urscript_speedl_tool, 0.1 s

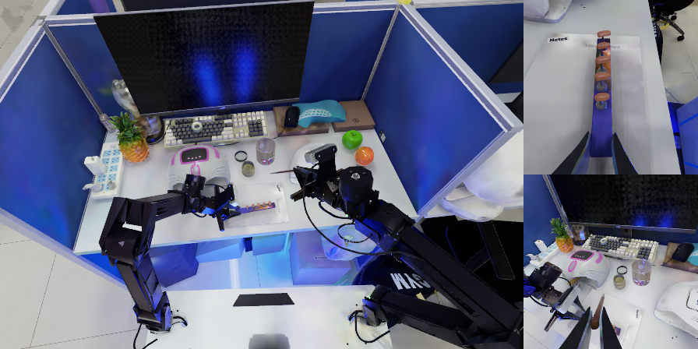R 95 567 404, -59 29 75, 81 16 57, 6. L -80 852 434, 79 59 15, 19 -1 -98, 18. Camera 886, 0 82 57, 100 0 0

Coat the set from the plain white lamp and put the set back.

speedl(in_tool([-0.001, -0.003, -0.002, 0.00, -0.03, 0.00]), a=5) # right
rq_move(255) # right
speedl(in_tool([0.042, 0.015, 0.049, 0.40, -0.02, -0.27]), a=5) # left
rq_move(255) # left
